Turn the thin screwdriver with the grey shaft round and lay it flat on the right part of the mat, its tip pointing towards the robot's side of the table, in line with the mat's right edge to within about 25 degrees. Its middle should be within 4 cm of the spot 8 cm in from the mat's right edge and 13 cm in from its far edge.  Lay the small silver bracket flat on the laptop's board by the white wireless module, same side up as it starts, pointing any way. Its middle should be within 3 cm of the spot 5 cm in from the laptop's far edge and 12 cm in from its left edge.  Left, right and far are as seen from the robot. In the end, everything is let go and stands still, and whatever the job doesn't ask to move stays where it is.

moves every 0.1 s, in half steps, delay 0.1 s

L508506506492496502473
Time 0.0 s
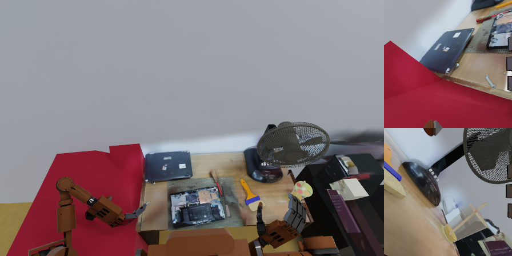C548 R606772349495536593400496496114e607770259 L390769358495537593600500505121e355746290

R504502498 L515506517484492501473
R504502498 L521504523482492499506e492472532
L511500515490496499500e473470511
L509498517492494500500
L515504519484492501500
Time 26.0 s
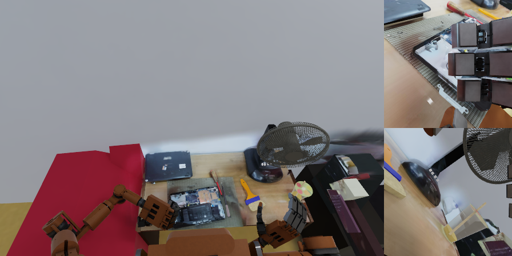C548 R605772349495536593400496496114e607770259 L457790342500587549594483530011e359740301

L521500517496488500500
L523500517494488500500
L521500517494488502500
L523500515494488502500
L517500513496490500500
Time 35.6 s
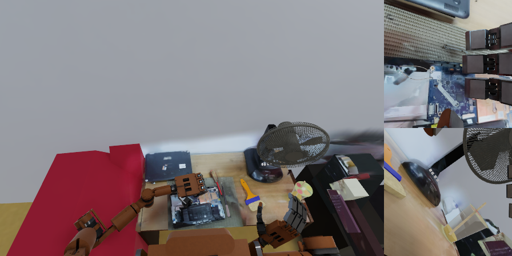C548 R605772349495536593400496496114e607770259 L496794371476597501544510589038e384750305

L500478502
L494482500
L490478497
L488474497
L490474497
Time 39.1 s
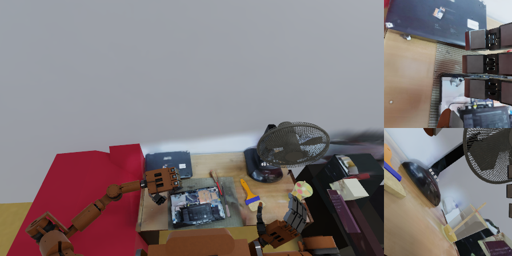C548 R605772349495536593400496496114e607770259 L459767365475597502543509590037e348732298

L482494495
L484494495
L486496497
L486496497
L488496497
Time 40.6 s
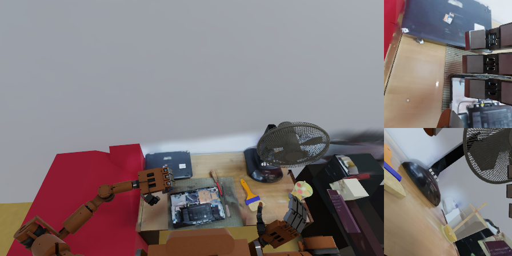C548 R605772349495536593400496496114e607770259 L451764363475597502543509590037e343728294

L496498500
L496500498
L496500498
L496498500
L496498500
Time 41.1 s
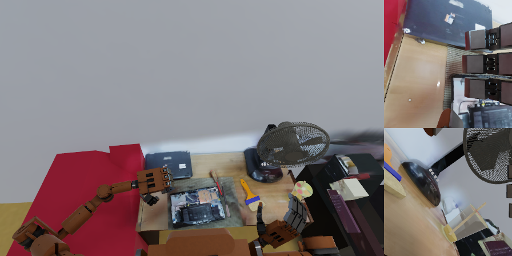C548 R605772349495536593400496496114e607770259 L449764363475597502543510590038e342728293

L496498498
L496498498
L496498500
hold
hold
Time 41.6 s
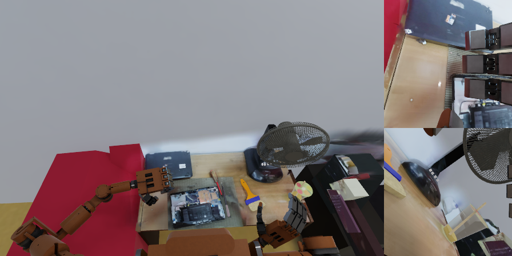C548 R605772349495536593400496496114e608770258 L448764363475597502543510590038e342728293

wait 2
R490502505488492495482
R479506511476484491482
R484504507482488493505
R484502505482488493495
R479506511475484489500
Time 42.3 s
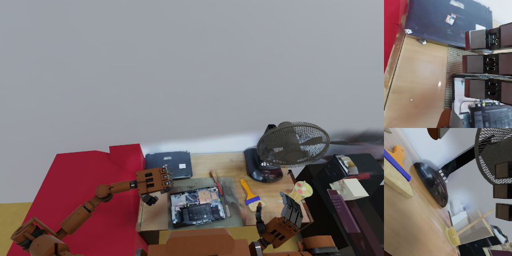C548 R602773351489548587401499488094e613769253 L448764363475597502543510590038e342728293

R486504507482488493500
R484504507482488493500
R477506511477484489500
R486504507484488493500
R486504507482488493493
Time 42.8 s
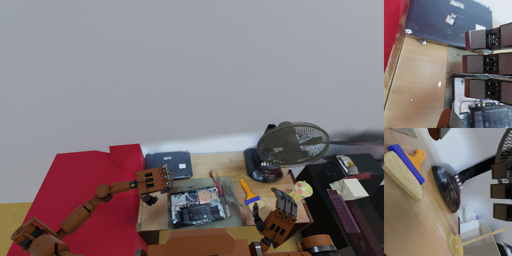C548 R597774354483564575403503476092e623765245 L448764363475597502543510590038e342728293

R479506511474484491493
R486504507482486493500
R486504507482488493500
R479506511474484491500
R484504507482488493500
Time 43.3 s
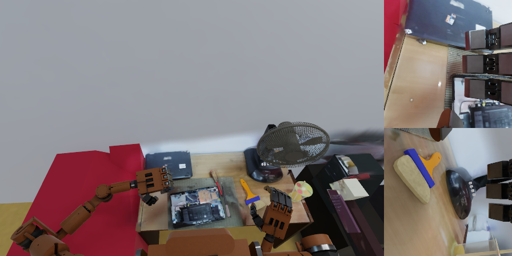C548 R593776356481579559407505463085e632761241 L448764363475597502543510590038e342728293

R486504507482488493493
R479506511474484491493
R484504507482488493500
R486502507484488493500
R479506511474484491500
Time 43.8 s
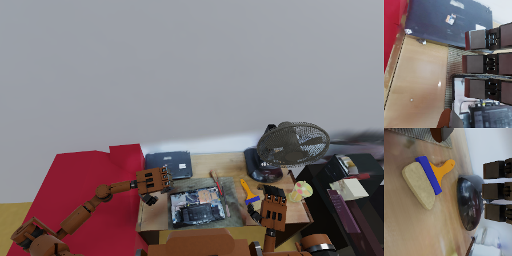C548 R588777358481589541413504451077e639756239 L448764363475597502543510590038e342728293

R486504507482488495500
R484506507482488493493
R479508511475484489493
R484504507482488495500
R484502507482488495500
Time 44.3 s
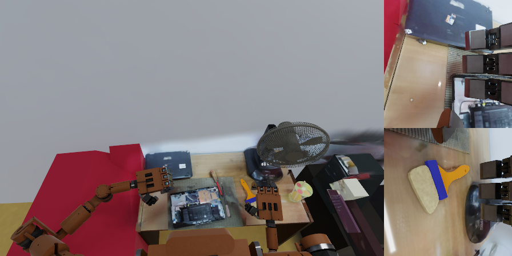C548 R583778361485597520420500440069e644753238 L448764363475597502543510590038e342728293

R477506511474484491500e488500491
R480502507482488497500e485502489
R483500509484488497493
R479506511474484491493
R478500507482488499500e416522465
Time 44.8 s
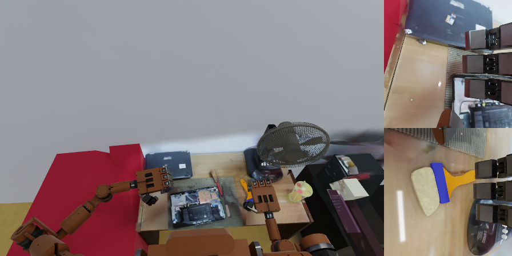C548 R581781363494600500427496432061e642754238 L448764363475597502543510590038e342728293

R479490513482486499500e479518523
R471498512474482497500
R475498509480486497500e530516570
R476502507480486497493e537508584
R475506513474484493493
